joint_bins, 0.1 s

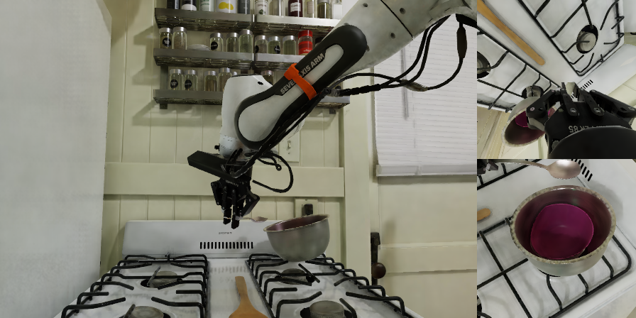R joints 0 13 12 -109 -24 139 101, 683 100 128, 36 -15 -92, 91 29 31, 22. Camera 47 529 209, 81 -58 9, -58 -82 0

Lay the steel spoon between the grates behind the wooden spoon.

128 131 129 129 125 128 117 0
